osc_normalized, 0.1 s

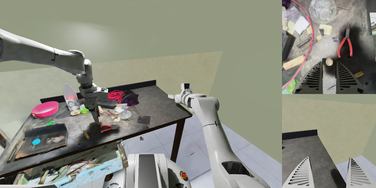R 515 -245 94, 91 -2 -42, -2 -100 1, 119. L 321 307 50, 10 1 -100, -98 -19 -10, 43. Base. Camera -239 23 527, 88 1 -48, 0 -100 -1

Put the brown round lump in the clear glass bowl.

[0.000, 0.000, 0.000, 0.000, 0.000, 0.000, -0.98, 0.005, 0.000, -0.013, 0.000, 0.000, 0.000, 0.26, 0.000, 0.000, 0.000]
